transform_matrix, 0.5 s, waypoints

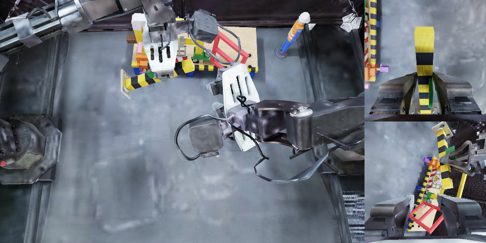R 35 -50 297, 53 43 -73, 69 27 67, 36. L 114 52 254, -15 -9 -98, -98 -8 16, 19. Camera -177 20 787, 31 -1 -95, -3 -100 0
right matrix: -0.485 0.693 0.533 0.035 0.861 0.272 0.430 -0.050 0.153 0.668 -0.729 0.297; gripper: 0.036
left matrix: 0.089 -0.985 -0.150 0.114 -0.993 -0.075 -0.092 0.052 0.080 0.157 -0.984 0.254; gripper: 0.019

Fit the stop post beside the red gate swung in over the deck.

right matrix: -0.623 0.544 0.562 -0.013 0.764 0.269 0.586 0.008 0.168 0.794 -0.584 0.317
left matrix: 0.090 -0.985 -0.150 0.114 -0.993 -0.076 -0.093 0.052 0.081 0.157 -0.984 0.254; gripper: 0.000
